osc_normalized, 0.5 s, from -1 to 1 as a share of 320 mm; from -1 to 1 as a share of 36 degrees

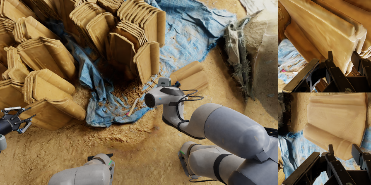R 420 -251 164, 36 -62 -69, -32 62 -72, 40. L 337 569 307, 58 -34 -74, 81 32 48, 40. Camera 148 30 1015, 30 -4 -95, -13 -99 0

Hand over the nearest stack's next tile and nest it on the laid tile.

[0.000, 0.000, 0.000, 0.000, 0.000, 0.000, 0.10, -0.152, -0.034, 0.007, 0.027, -0.173, 0.009, 0.09]
